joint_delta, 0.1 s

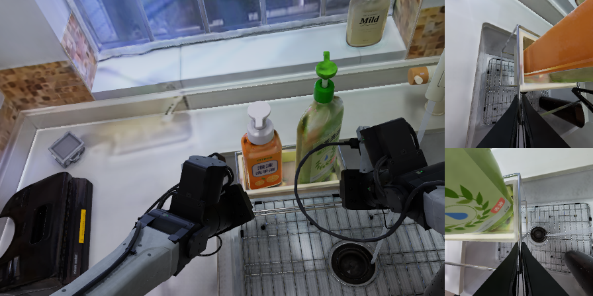R joints 14 88 54 -23 -6 18, 362 -141 107, 50 23 -84, 3 -97 -25, 7. L joints -26 87 50 -12 5 -40, 351 64 115, 55 -36 -75, 6 -88 47, 7. Camera -3 6 772, 59 11 -80, -2 -99 -16

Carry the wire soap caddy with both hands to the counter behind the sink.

R535487597469559536493 L563484588463553583493
